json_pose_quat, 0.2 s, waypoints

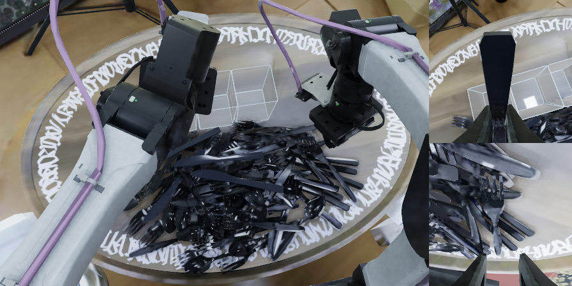R 275 -253 86, -21 -3 -98, 38 -93 -6, 25. L 387 -3 219, 64 -14 -75, -32 -94 -9, 10. Camera 68 12 805, 32 -7 -95, -21 -98 0
{"right": {"position": [0.275, -0.253, 0.086], "rotation": [0.008, -0.975, -0.193, 0.107], "gripper": 0.025}, "left": {"position": [0.387, -0.003, 0.219], "rotation": [0.013, 0.921, -0.168, 0.351], "gripper": 0.010}}

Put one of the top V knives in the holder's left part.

{"right": {"position": [0.265, -0.253, 0.072], "rotation": [0.007, -0.969, -0.210, 0.133]}, "left": {"position": [0.410, 0.003, 0.235], "rotation": [0.026, 0.907, -0.113, 0.404], "gripper": 0.000}}
